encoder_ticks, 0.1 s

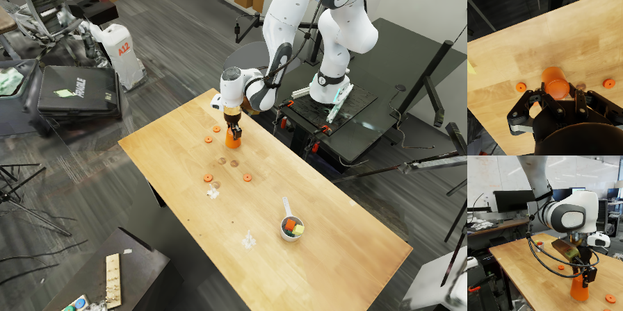R joints -1 29 -9 -131 8 158 -2, 505 -101 77, -3 -1 -100, 26 97 -2, 62. Camera 1015 536 1042, -37 -45 -81, -78 62 0
2039,2382,1945,558,2145,3849,2027,62

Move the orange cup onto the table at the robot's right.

2019,2395,1966,552,2161,3889,2004,22
